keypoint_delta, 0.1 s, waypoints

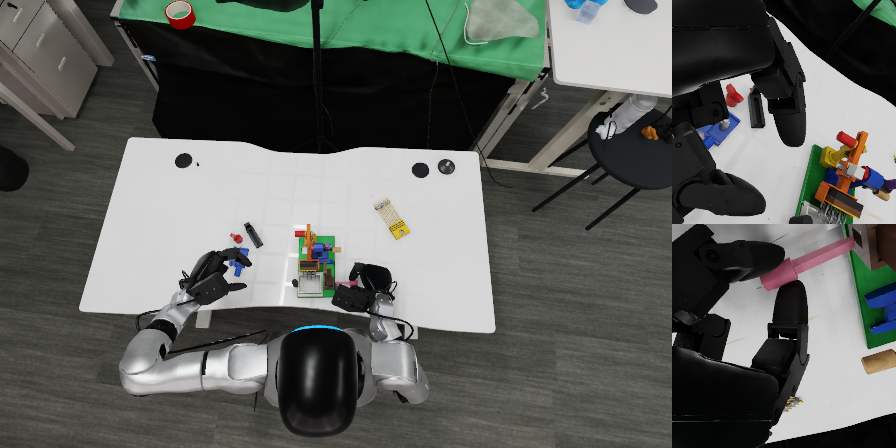R 47 1058 222, -42 91 4, -11 -10 99, 13, tips 5 76 131, 4 97 126, -42 45 65. L -233 911 213, 71 71 -5, -16 9 -98, 41, tips 12 -59 128, 11 -109 133, -36 -43 61. Camera 1091, 0 93 36, 100 0 0

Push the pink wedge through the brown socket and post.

R498500501498499512501501486i500500500 L499501500501499494504498506t500499500i500501500m500500500
